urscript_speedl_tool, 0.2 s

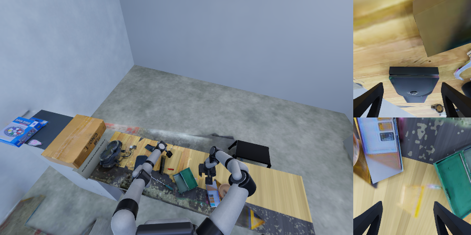R 183 1044 427, -1 99 -15, -100 0 6, 61. L -173 1148 688, -35 91 22, -54 0 -84, 69. Camera 1184, -1 73 68, 100 2 0

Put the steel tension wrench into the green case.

speedl(in_tool([0.000, 0.000, 0.000, 0.00, 0.00, 0.00]), a=5) # right
rq_move(80) # right
speedl(in_tool([-0.022, 0.000, -0.047, 0.00, 0.00, 0.00]), a=5) # left
rq_move(56) # left
